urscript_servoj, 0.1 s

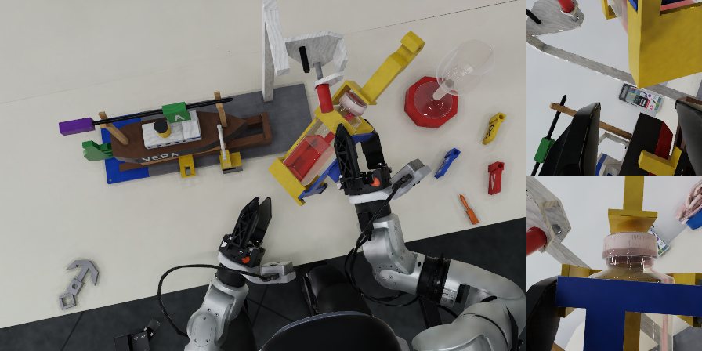R joints -20 -45 59 -17 69 -62 -26, 316 -131 162, 97 5 23, 21 -63 -75, 74. L joints 8 11 -18 -3 78 -25 31, 242 23 95, 80 -54 27, 6 -37 -93, 44. Camera 142 39 844, 19 -4 -98, -19 -98 0
servoj([-0.3501, -0.7890, 1.0224, -0.2905, 1.1975, -1.0747, -0.4470]) # right
rq_move(23) # right
servoj([0.1353, 0.1934, -0.3069, -0.0585, 1.3698, -0.4305, 0.5445]) # left
rq_move(117) # left

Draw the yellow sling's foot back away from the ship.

servoj([-0.3421, -0.7913, 1.0193, -0.2769, 1.1770, -1.0798, -0.4514]) # right
rq_move(88) # right
rq_move(119) # left
